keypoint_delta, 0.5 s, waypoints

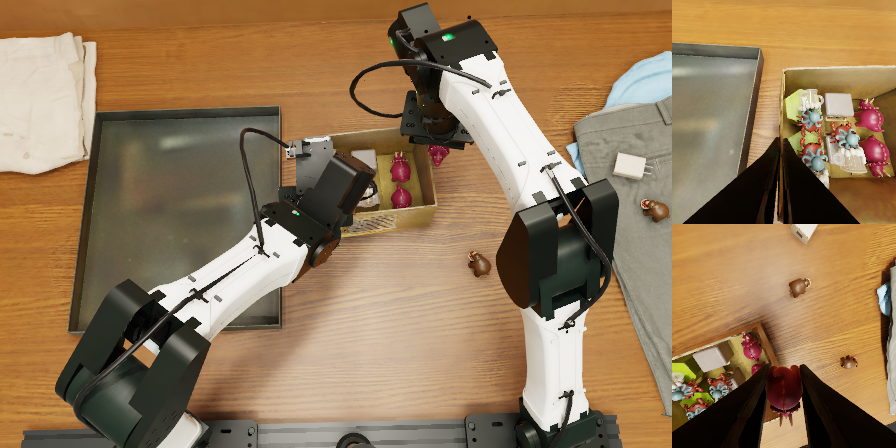R 152 767 416, 18 98 12, 96 -15 -23, 31. L -39 808 351, -6 76 65, 100 1 8, 5. Camera 898, -1 94 34, 100 1 0

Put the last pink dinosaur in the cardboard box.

R440505480527495499468503525 L500499500493501500503500500
